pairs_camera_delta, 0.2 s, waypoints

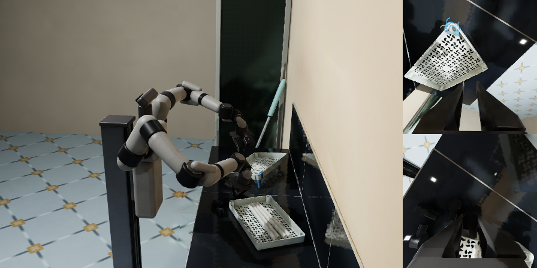R 164 273 1820, -21 74 64, 88 -15 45, 28. L 199 76 1983, 5 89 46, -95 18 -26, 25. Base. Camera 925, 0 -94 -34

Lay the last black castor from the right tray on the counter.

R: position x=-2 y=+17 z=+6 rotation rx=+0.0 ry=-0.1 rz=+0.3 grip=-6 | L: position x=+0 y=+0 z=+0 rotation rx=+0.0 ry=-0.1 rz=+0.0 grip=+1
